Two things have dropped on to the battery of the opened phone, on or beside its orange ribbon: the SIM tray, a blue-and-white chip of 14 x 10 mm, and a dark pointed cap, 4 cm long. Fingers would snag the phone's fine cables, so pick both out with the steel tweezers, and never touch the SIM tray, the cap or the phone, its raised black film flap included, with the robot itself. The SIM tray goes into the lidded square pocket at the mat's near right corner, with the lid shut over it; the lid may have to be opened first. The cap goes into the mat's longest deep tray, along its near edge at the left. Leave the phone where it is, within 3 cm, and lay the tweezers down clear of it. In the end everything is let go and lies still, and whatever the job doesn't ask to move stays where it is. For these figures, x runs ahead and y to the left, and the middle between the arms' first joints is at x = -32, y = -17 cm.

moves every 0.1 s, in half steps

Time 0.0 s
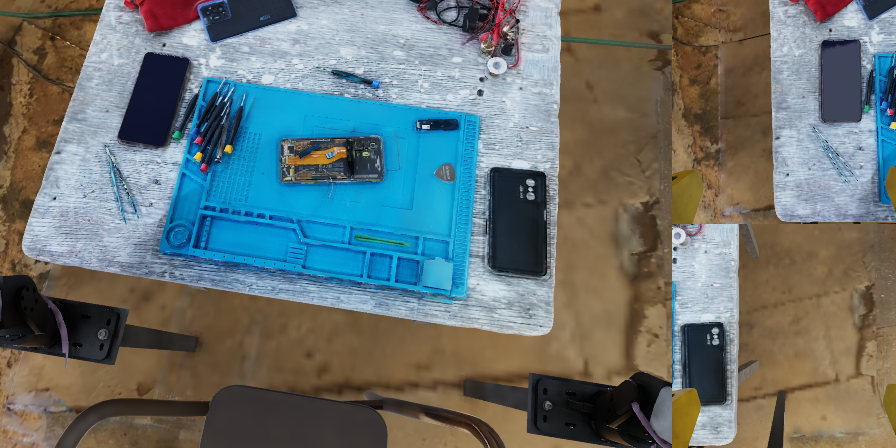C574 R614603299505589546599501487094 L396602332506589545599501485095

R477514497494486499460 L505512497497516503460
R453528492488472501460 L512524491495530505460
R434542488482460502460 L518534488491544506460
R425546484478454501475 L524538486491552506479
R424546480478452503484 L526532486493556506488
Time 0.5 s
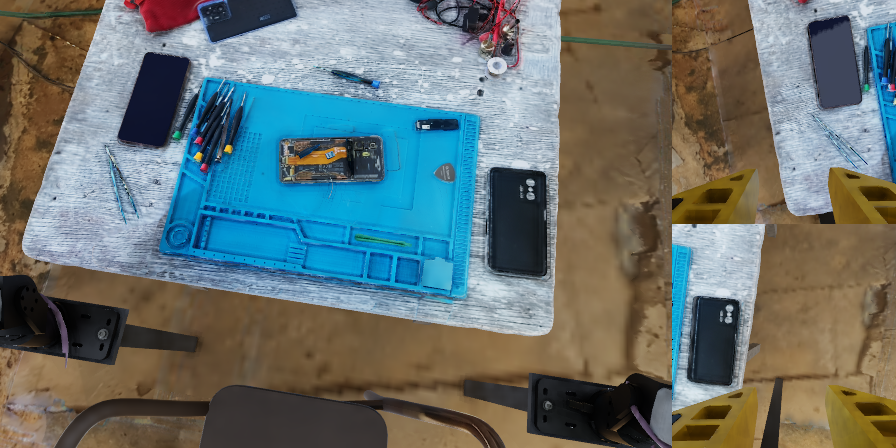C574 R605608299497592539600501505033 L398606331510591540594504466035

R422546481478452503500 L525536484491556506500
R424550480476452503500 L525536484491556506500
R422548481476452503500 L527540484489558505500
R422550481476452503500 L529542481487558505500
R423548478475452506500 L528542479487558505500
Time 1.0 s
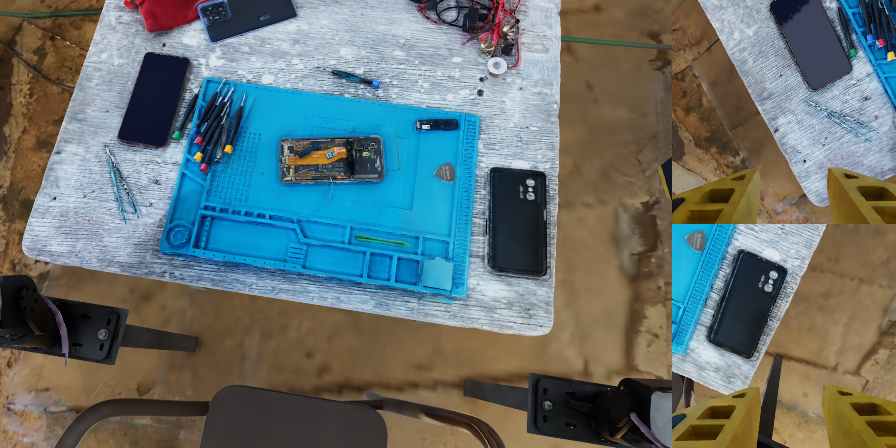C574 R590617297488596524594503534031 L400613329516594530579506439034

R423548478475452506500 L530542479487560505500
R425548478475452506500 L530540477486560503500
R423548476474452504500 L530540477486558503500
R422548474474452504500 L529542475486558503500
R424546474475452506500 L529542475486558503500
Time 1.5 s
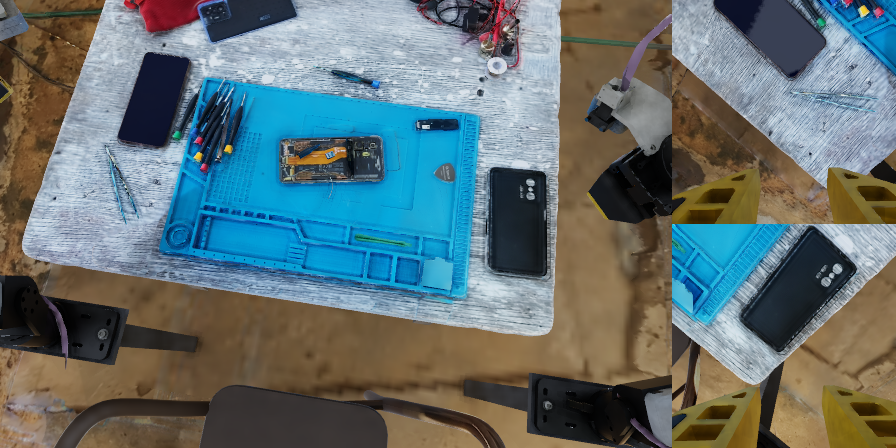C574 R576626295483598506579510560031 L403621327519597518554505416034

R426548474473452506500 L529540475488558503500
R426546474473452506500 L527540475489558505500
R424546474472452504500 L525542476489558507500
R424542474473452506500 L523542476492558508500
R425538476475452506500 L518544480494556510500
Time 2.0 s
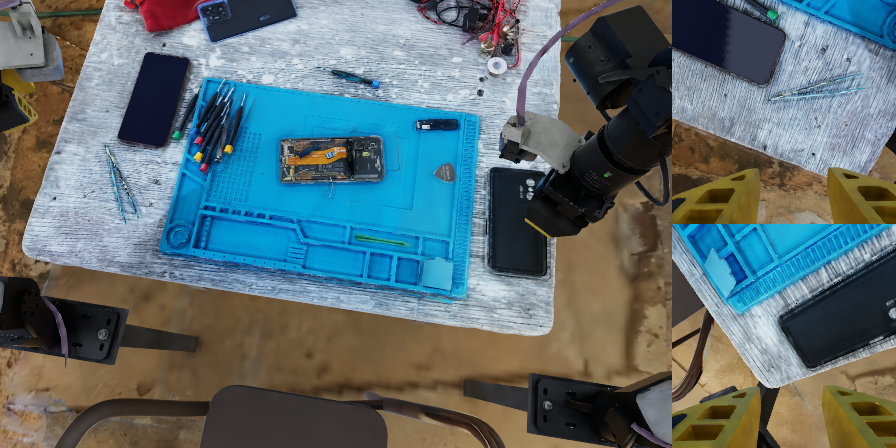C574 R561637292484598485558521578031 L408628324519598506522502402034

R428536479477452507500 L514542482496556511500
R430536481477452507500 L513542485496556511500
R440546481475452508500 L513544485499556513500
R449552485473452508500 L513544483499556513500
R458560485473452506500 L511544483499554513500
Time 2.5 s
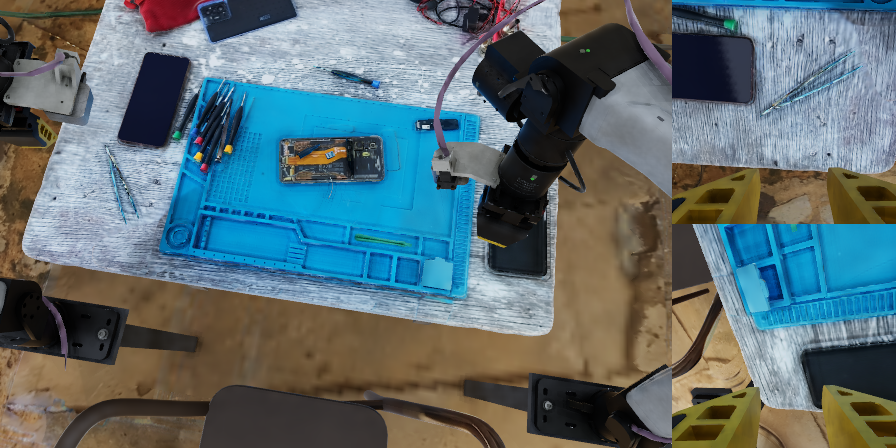C574 R550648291491594468533533588031 L411636323513599501488503401034

R463558490475454508500 L510538488501552512500
R473540488481464508500 L506528490500540510500
R483516487487476507500 L506530488500540510500
R491496488491486506500 L507534486500544510500
R493490487491492506500 L508538482498546511500
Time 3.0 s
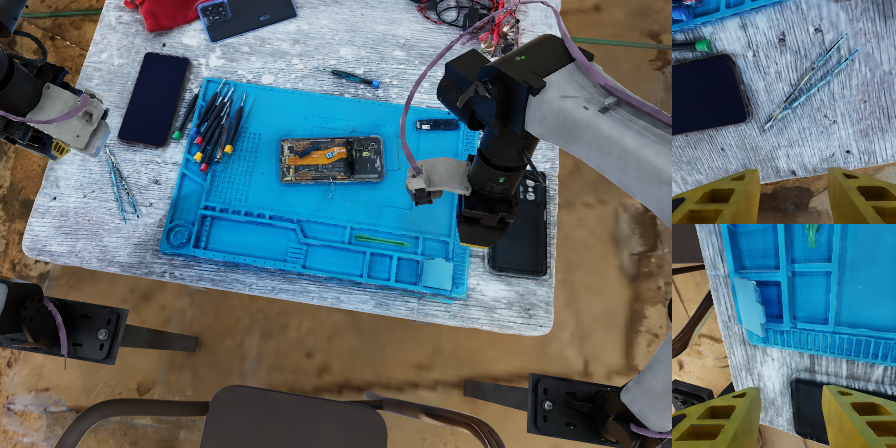C574 R546655292495592462518538591031 L413642322507600500462503408034

R495492485491494504500 L509534484498544511500
R496494482490496502500 L506526488500538510500
R496494482490498502500 L504518489499528506500
R496494484490498500500 L502516489497524507500
R499494486492498500500 L501518487497522507500
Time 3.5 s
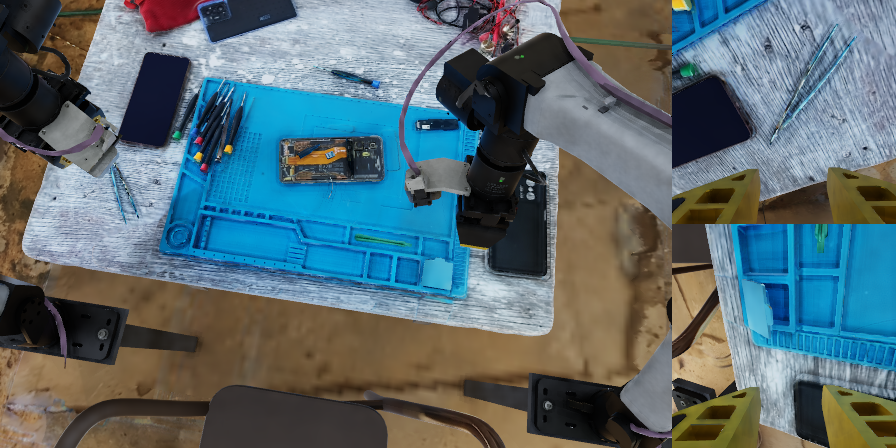C574 R546655291494591460515540590031 L415646321503600502445503417034

R500496490494500499500 L503520485495524507500
R503498493 L502522483495524507500
R501500496 L501518485495522507500
L499514486495516505500
L497508486495510503500
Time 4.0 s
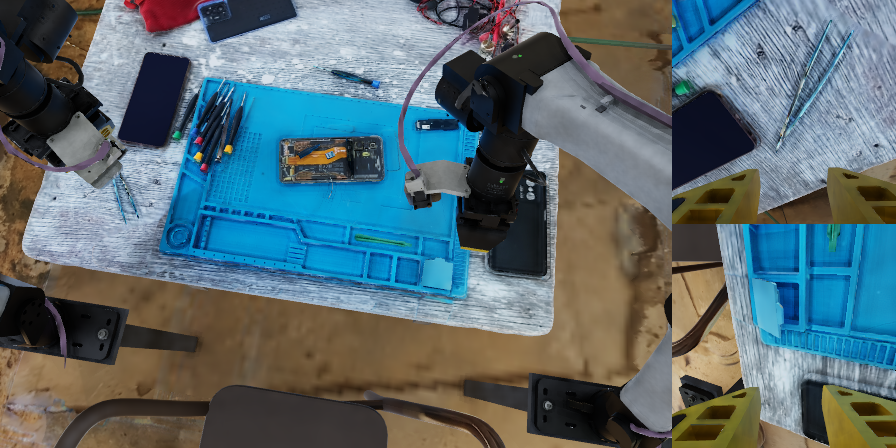C574 R546654290494590458515543589031 L416649321500600503436502423034

L497506486495506503500
L496506484493506504500
L496506484493504504500
L496506484492504502500
L497504486492502502500
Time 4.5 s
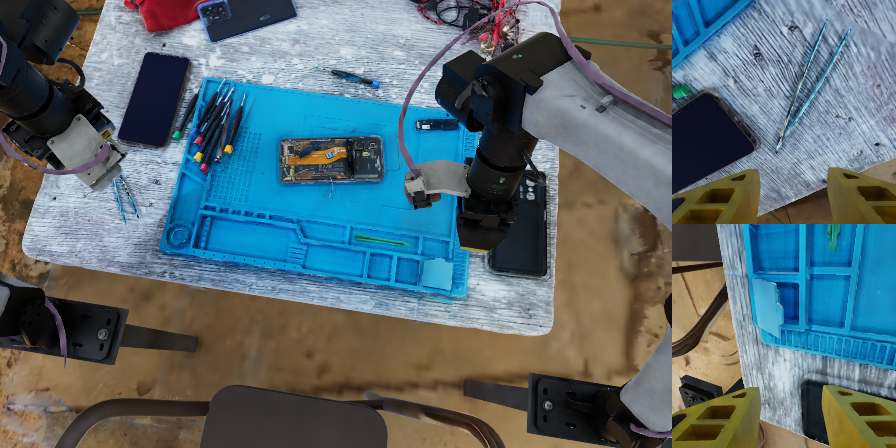C574 R546654290494590458515543589031 L416649320500600502434501425034

L497504488494500501500
L498502492
L499500496
hold
hold
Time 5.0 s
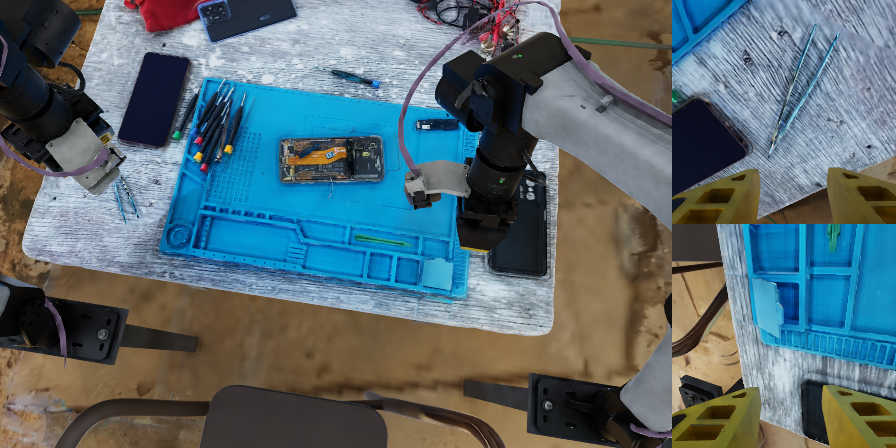C574 R546654290494590458515543589031 L416650319499600500434499425034

hold
hold
R482522492495502505500 L497528507510508508505
R463544484492504512500 L494556510518516516505
R453560476486508520500 L489578517528524524500
R451562474485510524500 L489578533539526526500
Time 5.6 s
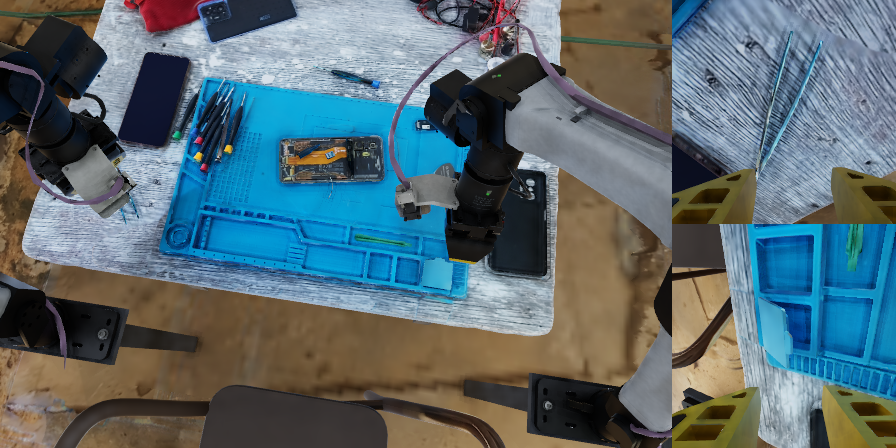C574 R542661286491587452515548586031 L414661315490599501428493431039

R460544476485512526500 L492564547541522519500
R468528476486514528500 L496554554540518514500
R475498469490516529500 L502538553534510505500
R478476464494516530500 L504534546525506503500
R478460458515512523500 L506528536518504500500
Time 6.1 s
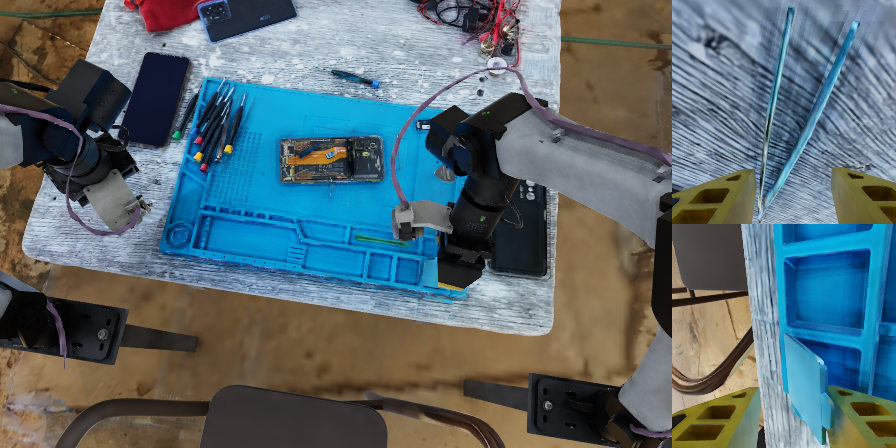C574 R539667278478580445515559579031 L413672318483597515422496437039

R474446459537508518500 L507524529514502499500
R475454461548502505500 L505512523512502499500
R476470466550500495500 L505504521510502500500
R483494481552502484500 L504504516508502500500
R493508489553504480500 L503504512
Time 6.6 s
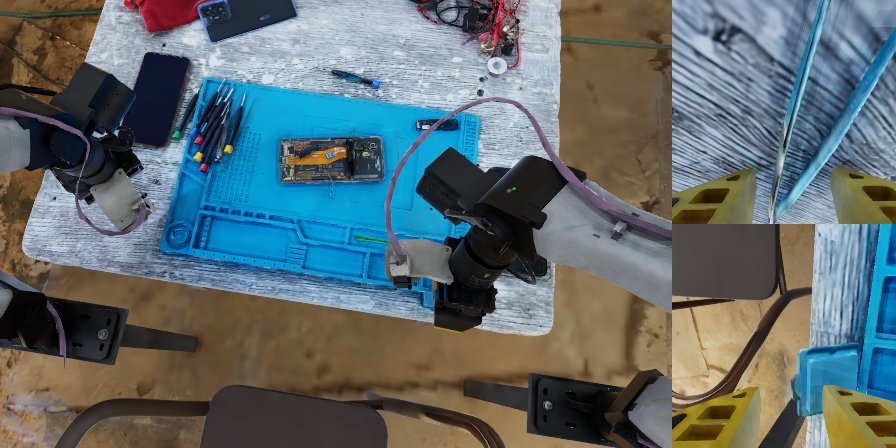C574 R536661265480591464511538592031 L414674320484597518422499437039

R498496509551506482500 L500504510
R497480525550506485500 L500504510
R499464539539508493500 L500504508
R499458541528508498500 L499504504
R497452540519506502500
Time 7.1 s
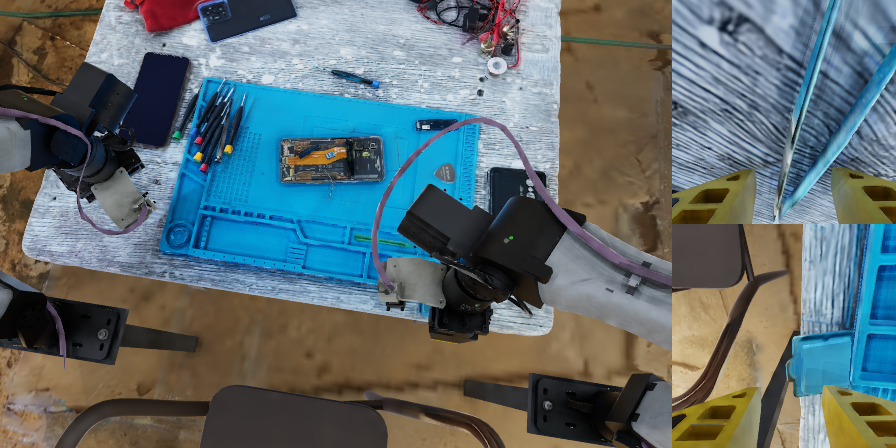C574 R536660265489598481514520597031 L414674321484597520422500438039

R497452533515504505500
R500458527513504505500 L500504498
R501462524511502504500 L500504498
R499460525512502506500 L500504498
R498458527512502506500 L500504498
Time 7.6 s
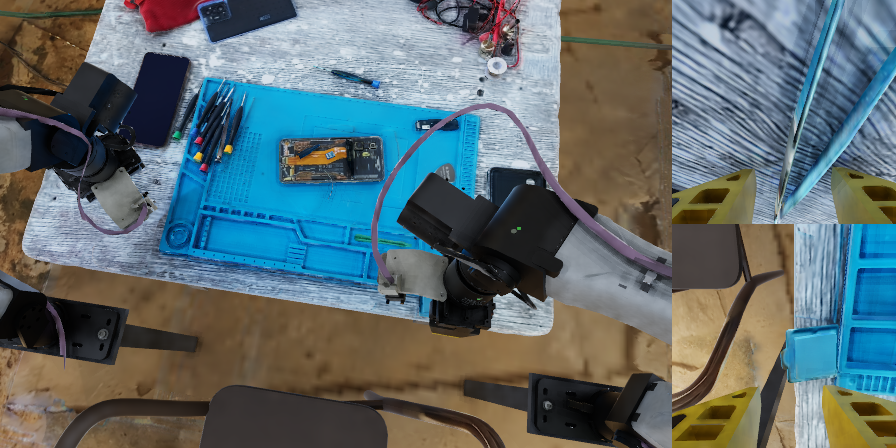C574 R536656266490598483515519597031 L414674322484596521421500438039

R499462525512502506500 L499504496
R501468522512502506500 L499504496
R499474521512500506500 L499504496
R499476521512500506500 L499504496
R497476521512500508500 L499504496
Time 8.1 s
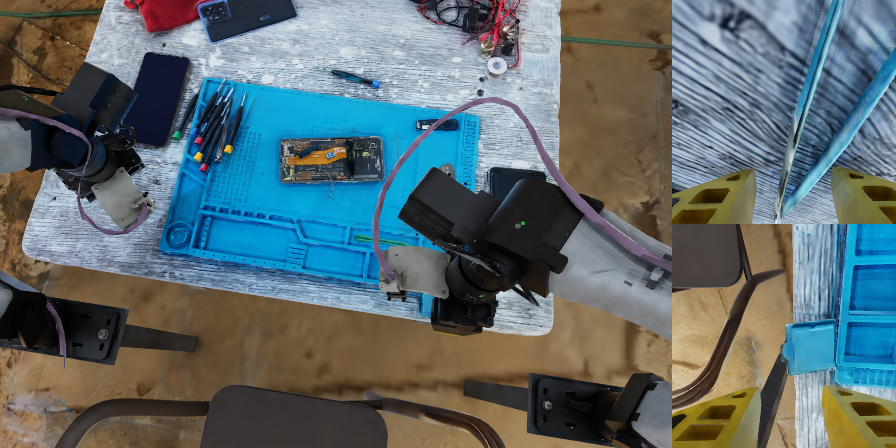C574 R536654267490598482516519597031 L414674322483596521421500438039

R497476523512500508500 L499504496
R497478523512500508500 L499504496
R496480519512500508500 L499504496
R496486511509500504500 L499504496
R495494507 L499504496
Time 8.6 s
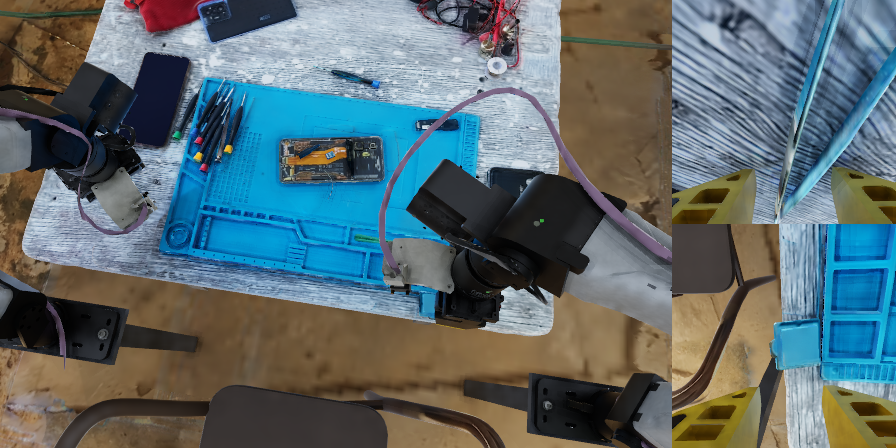C574 R536651269488598487516515598031 L414674322483596521421500438039

R495500505 L499504496
R496502501 L499504496
L499504496
L499504496
L499504496
L499502496498500500470
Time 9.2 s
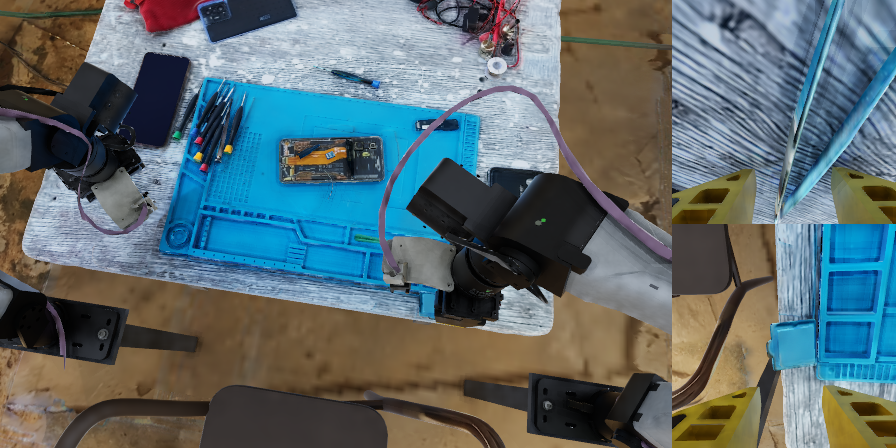C574 R536651270487598488516514598031 L414674322483596521421500438031

L499502496498500500470
L499502496498500498484
L501502494
L501500494
L503502493
L503502493
L503502493
L503500493
L503502493
L503502493
L503500493
L503500493
L503502493
L503500495
L503502493
L503502495
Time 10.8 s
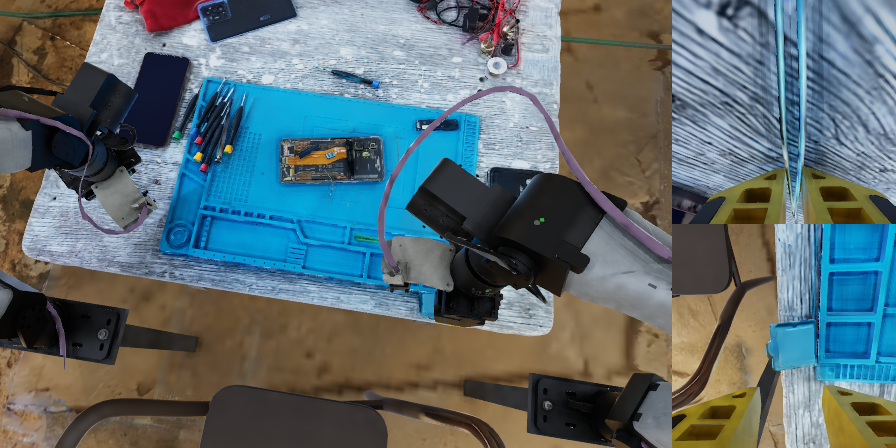C574 R536651270488598488516514598031 L413674322482596522421500438007

R527494494505514503469 L503490493496492499500
R554488486510530506469 L500480492496486499500
R579480478514542509488 L496474491498472498500
R586468483519550512500 L491468496500458502500
R583470485519552512500 L487466507507446503500
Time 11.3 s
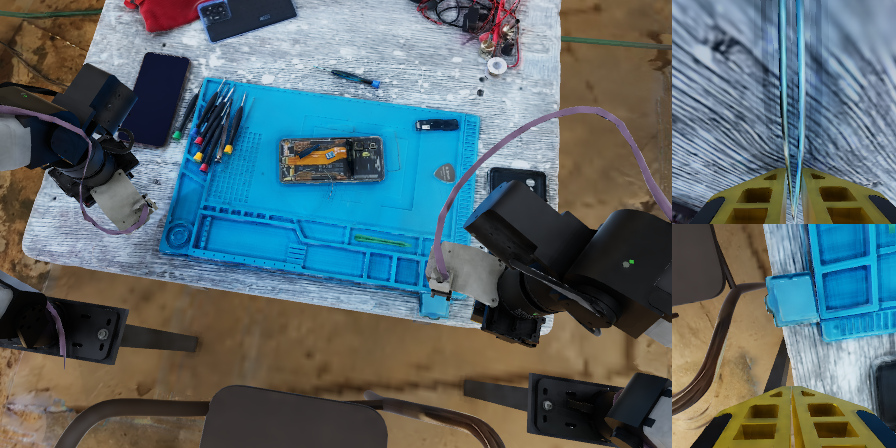C574 R547648266481598497534509594000 L413674318482597514429497430007

R585478485516554509500 L487466515511442504500
R586484483514554507500 L487472517512440506500
R590484482513554505500 L485476516512438506500
R592484479513554505500 L486478518512438508500
R594486479513554505500 L484478518514438507500
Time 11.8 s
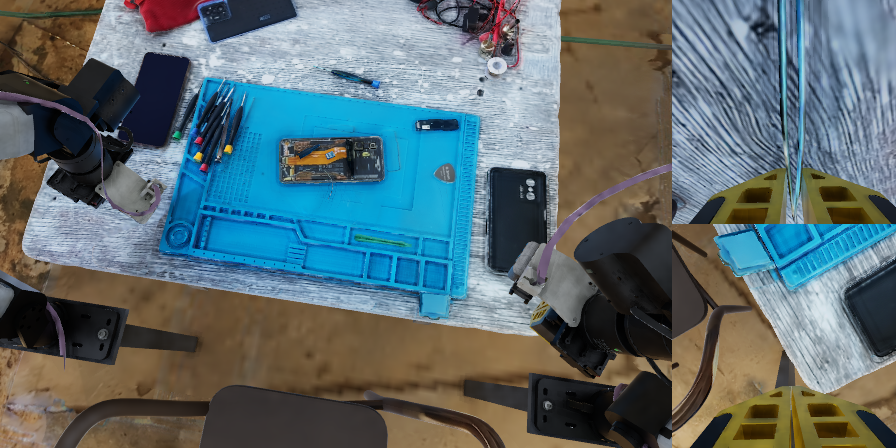C574 R563643262474595516562504578000 L412672316478597505455495411007

R591488477513552503500 L484478520514440507500
R583492479511546502500 L484478522514444507500
R567496481506536501500 L487478523514452507500
R542504488502524498500 L487480523514452507500
R523508491499510496500 L486480522514448507500
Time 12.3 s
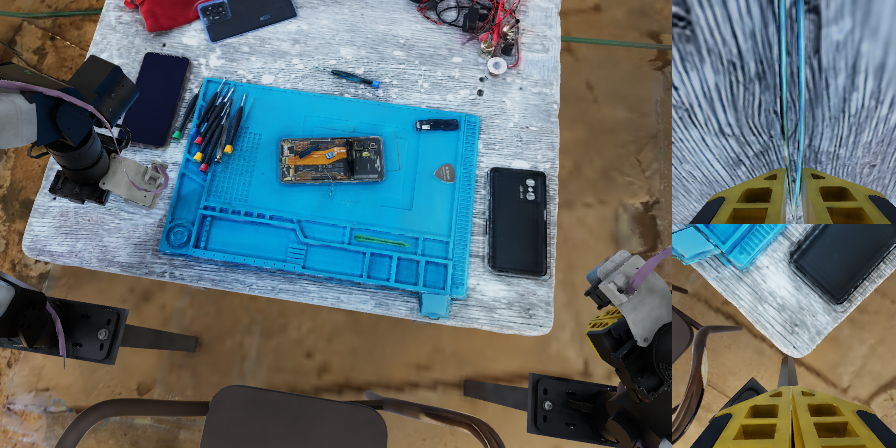C574 R575640259476593529580502560000 L410672314476597498483494402007

R509508496 L486482520514444507500
R506506499 L486482520514440507500
R506504499 L484484520512440508500
R506504501 L484484522512440508500
R504502501 L484484522512440510500
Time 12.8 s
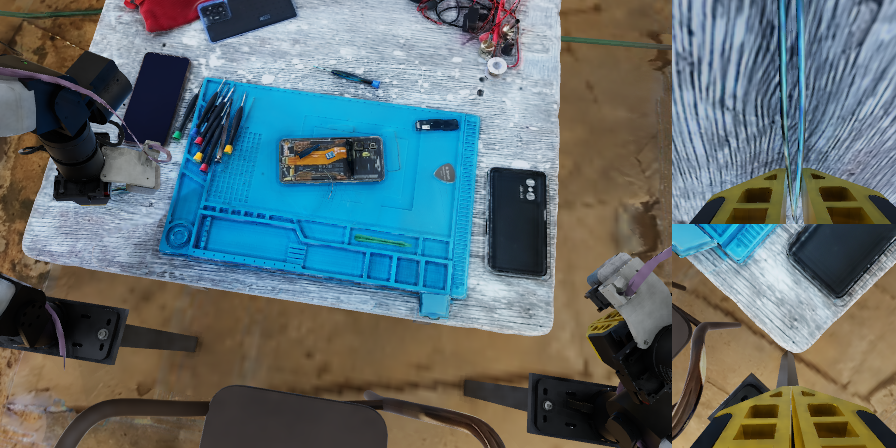C574 R576641258477593529580501560000 L408672312476597489517493402007

L486484520512440510500
L486486520512440510500
L486488518512440510500
L484492520512442510500
L486496520512444510500
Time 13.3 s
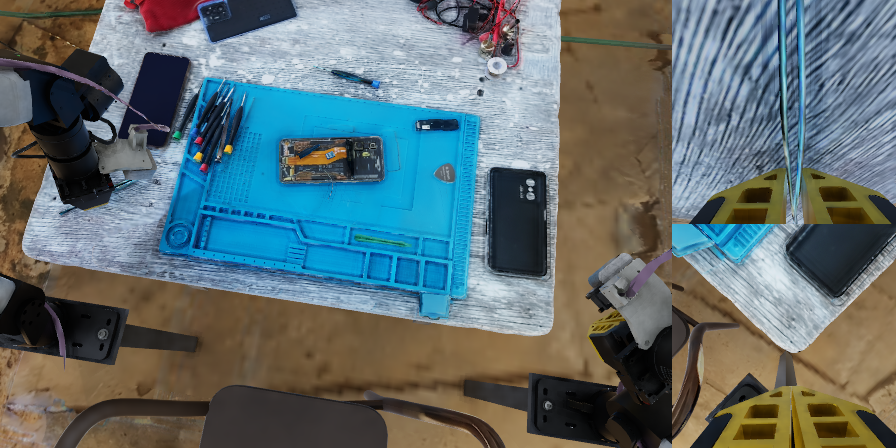C574 R576641258478593529581501559000 L406673310480596481549493413007

L487494523512458510500
L489498525512472510500
L492500526512482510500
L490504527512488510500
L490502529512492508500
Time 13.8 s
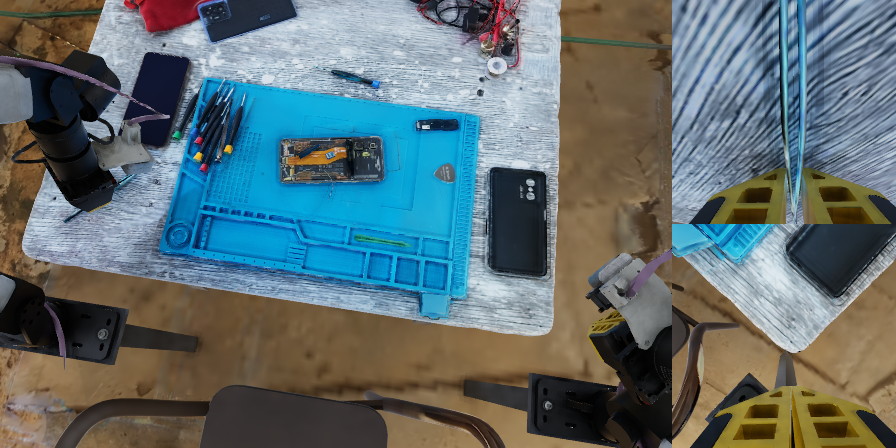C574 R576641258478593529581501559000 L406674310482596478561494421007

L490500529512494508500
L490500529512494508500
L490500529512494508500
L490500529512496508500
L490500529512496508500
L490500529512496508500
L490500529512496508500
L490500529512496508500
L490500529512496508500
L490500529512496508500
L490500529512496508500
L490500529512496508500
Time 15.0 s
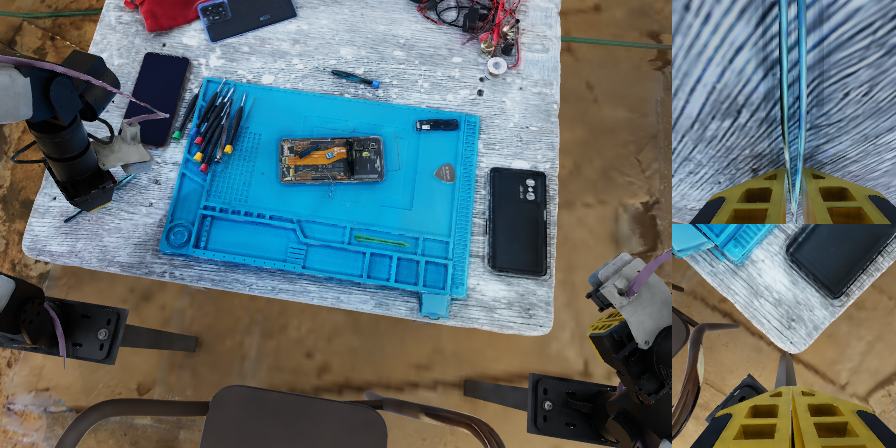C574 R576641259478593530581501559000 L406674310482596478562494421007

L495500513505498505527
L500498500500502500527
L500500502500502500515
L499502506
L497486507509502496500
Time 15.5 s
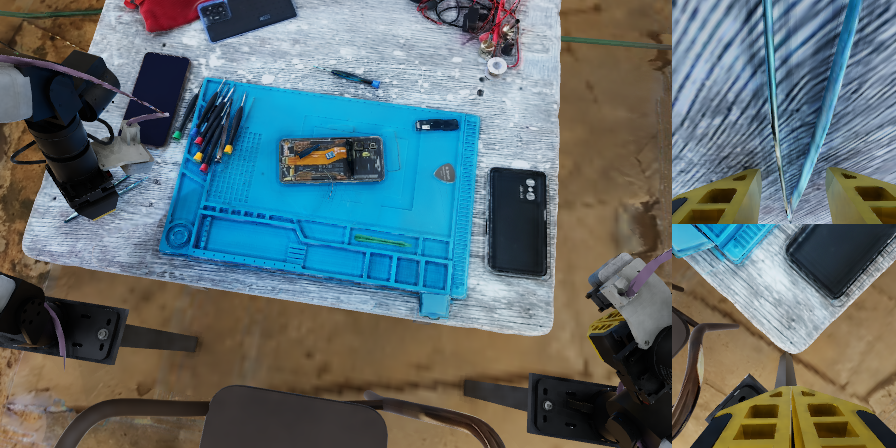C574 R576641259478593530581501559000 L407674309483596476562492422033

L498470509516502488500
L497464507528502477500
L498462509535502472500
L500468508538504469500
L505476511538506467500
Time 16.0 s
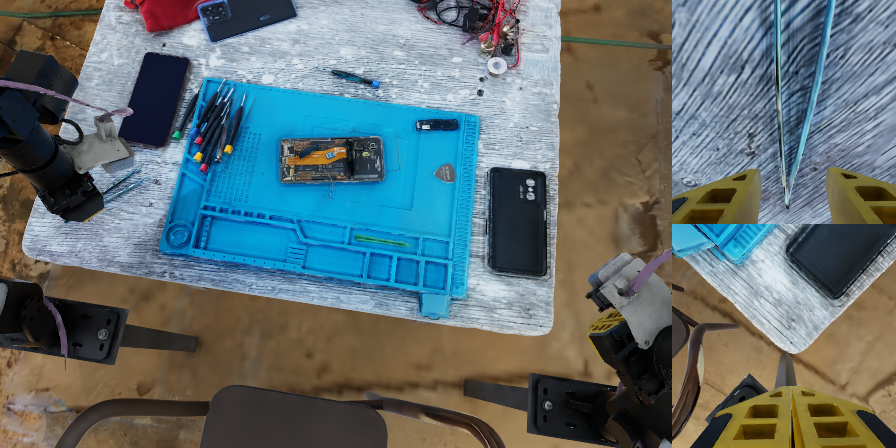C574 R576641259478593530581501559000 L405670308498600491564494424033

L507480513540506466500
L508480517542508466500
L511480520543508464500
L511482522543508464500
L513484522543510464500
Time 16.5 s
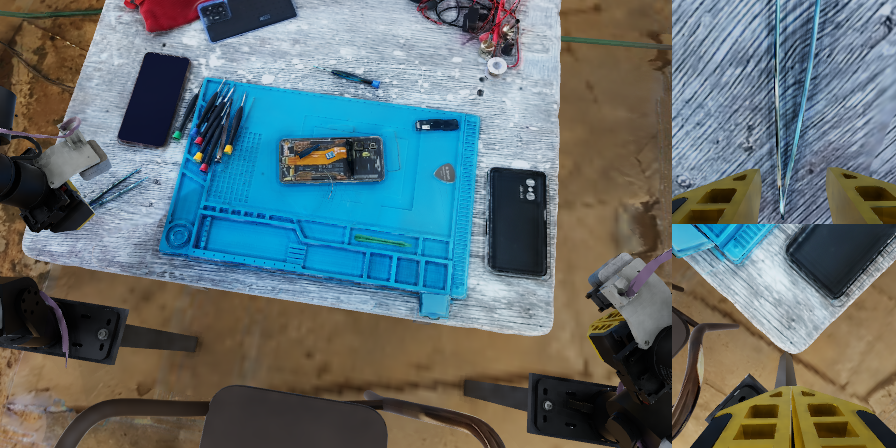C574 R576641259478593530581501559000 L405669306520597511566495425033

L513484522543510464500
L515482523545512463500
L516482525545512461500
L516482527547512463500
L516482527547512463500
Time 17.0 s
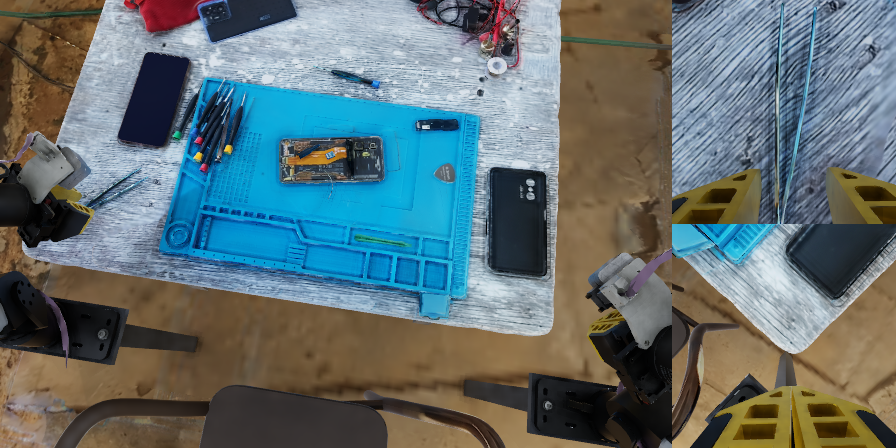C574 R576641259478593530581501559000 L405671306542586529567492426033

L518486527544514469500
L519486529542514476500
L516490527537514481500
L510490526532510487500
L505486523525508492500
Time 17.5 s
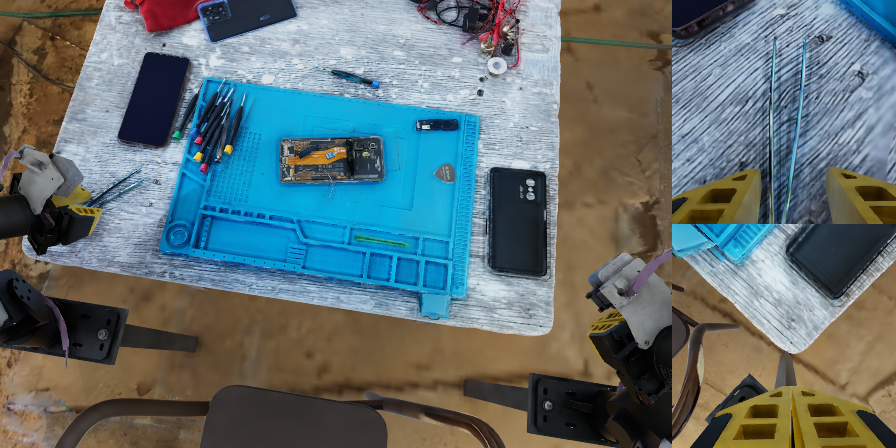C574 R576641259478593530581501559000 L407673308556573539564492424033

L503484522522508497500
L502484518518506500500
L501486514515504501500
L500488510511504502500
L500488510511504502500
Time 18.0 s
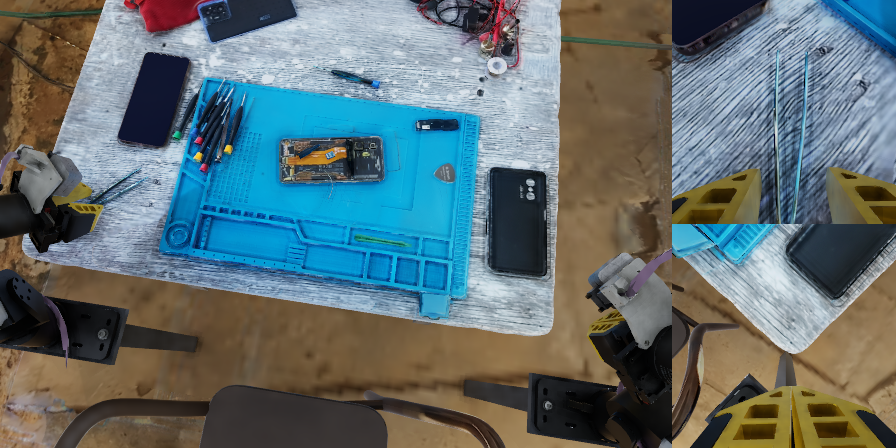C574 R576641259478593530581501559000 L408672309557570542563495422033

L498488511509504502500
L498490509509502502500
L497492507
L497494507
L499498504
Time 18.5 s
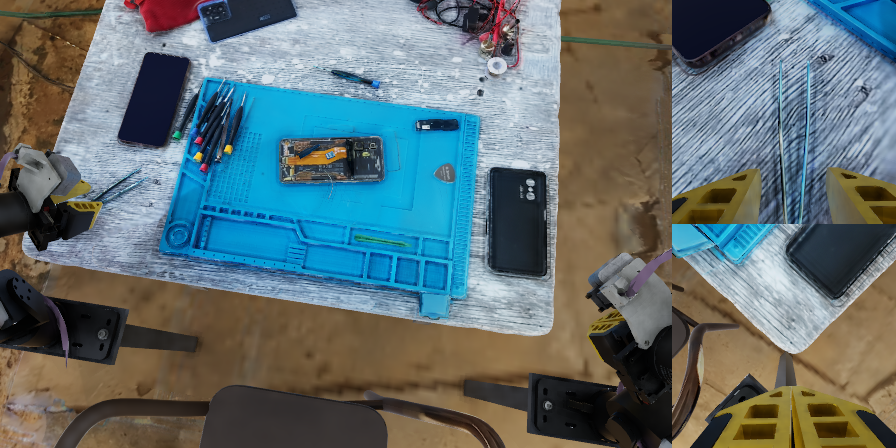C574 R576641259478593530581501559000 L408671310557569544562499421033

hold
hold
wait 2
L500506500498502500500
L500512500
L500518500498504500500
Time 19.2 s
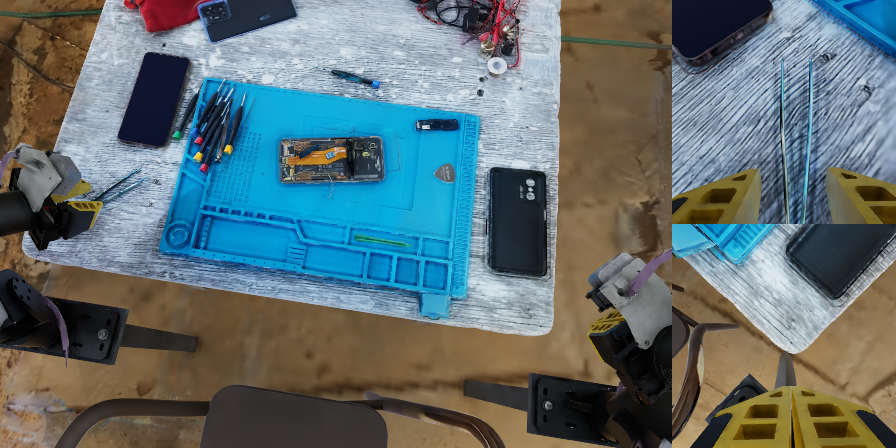C574 R576641259478593530581501559000 L408672310558569544562498421033

L500520500500506502500
L502516500
L503518497502506502500
L503520495500506500500
L506520492
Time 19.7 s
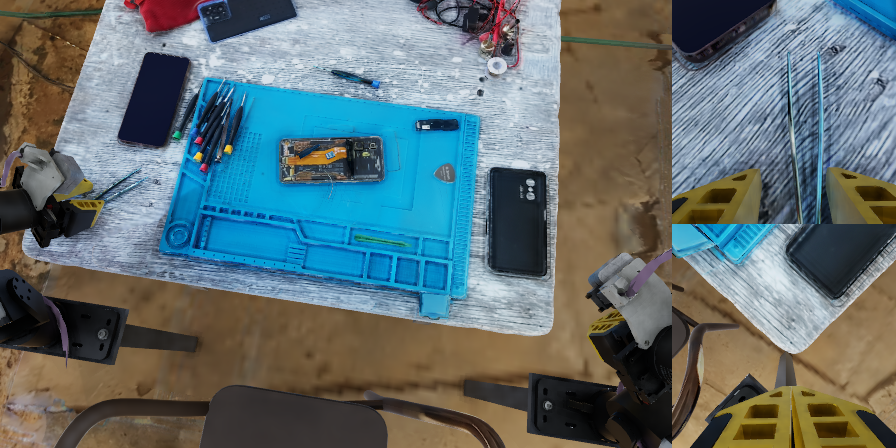C574 R576641259478593530581501559000 L407674311558569543560499420033

L506516490
L506510490
L508510488
L507510486
L507510486
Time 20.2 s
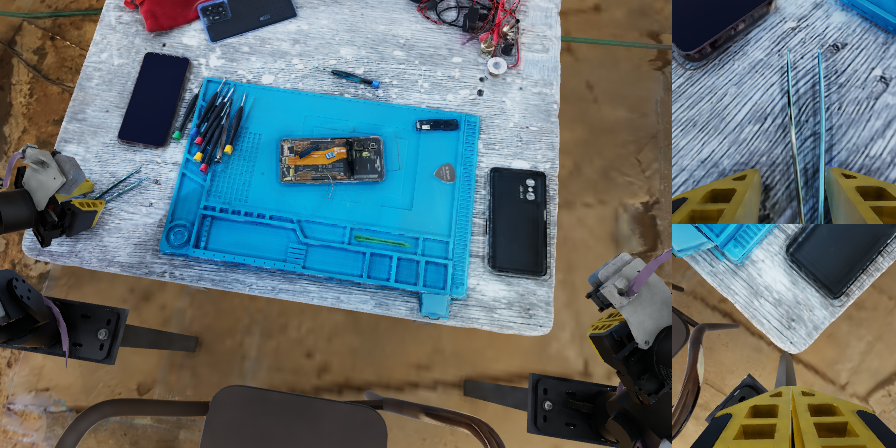C574 R576641259478593530581501559000 L407675312559569543559500420033

L506508488
L504508489
L502508489
L500508492
L500508492
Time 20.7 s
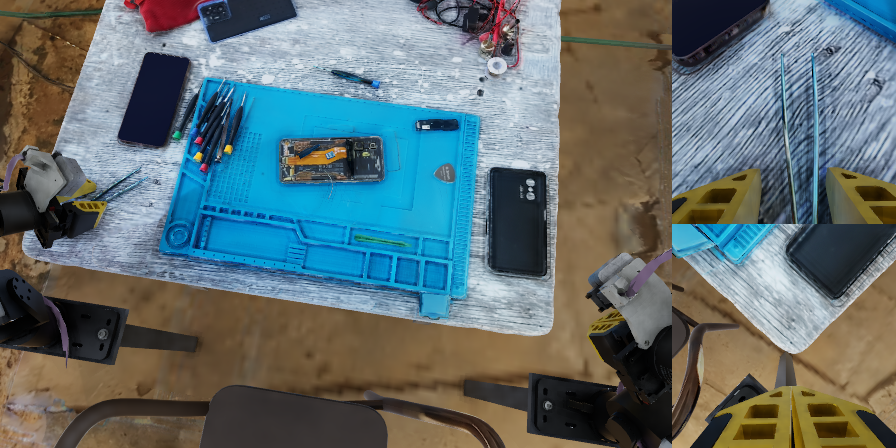C574 R576641259478593530581501559000 L408675311560568543559500419033

L499508494
L499508494
L499508494
L499508494
L499508494
L499508494
L499508494
L499508494
L499508494
L499504494497500503475
L499502494497500503475
L499502494497500503487
L497502495
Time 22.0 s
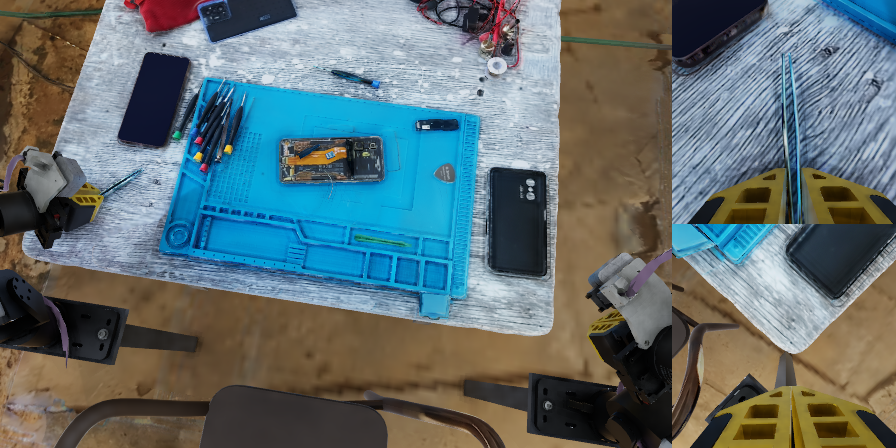C574 R576641259478593530581501559000 L408675311560567543558500419007

L497502495
L497502495
L497502497
L499502496
hold
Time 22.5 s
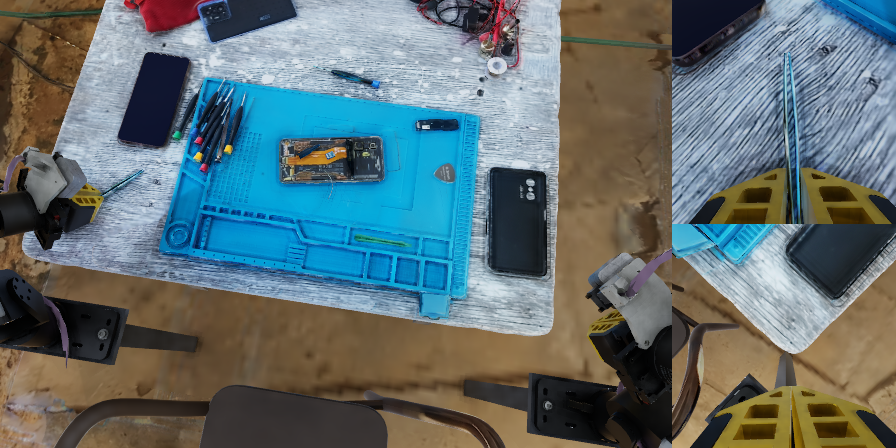C574 R576641259478593530581501559000 L408675311560568543558500419007

hold
hold
hold
L498492500
L498486500
L502464502
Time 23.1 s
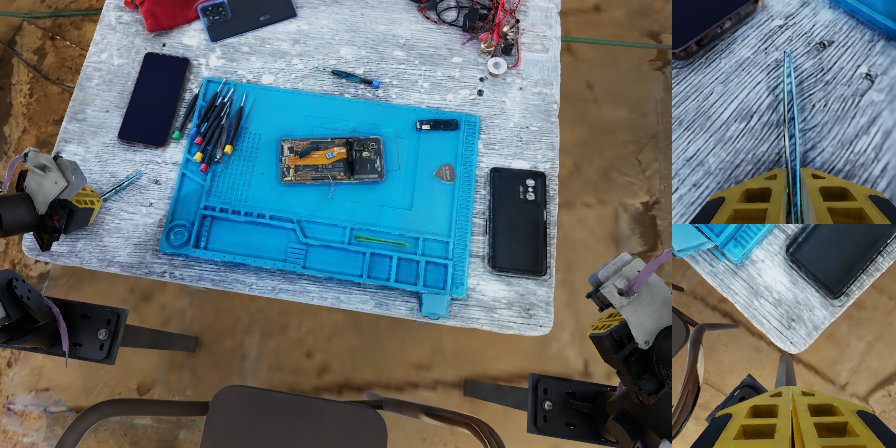C574 R576641259478593530581501559000 L408675309558570541558498419007

L505446505500500502500
L528414516498504509500
L547390528497506513500
L579388533492504518500
L593402532484496520500
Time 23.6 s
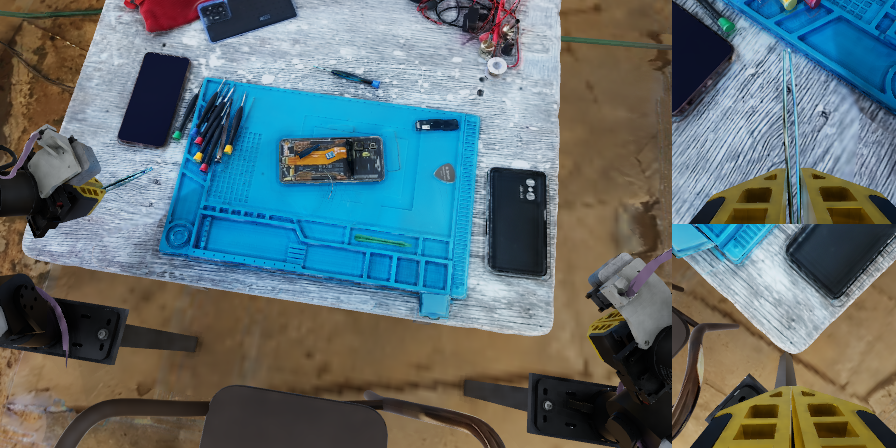C574 R576641259478593530581501559000 L417661309551581529548502412007

L595432530483488516500
L585450538487482513500
L580460544492478510500
L586456546498482509500
L597448548501488506500
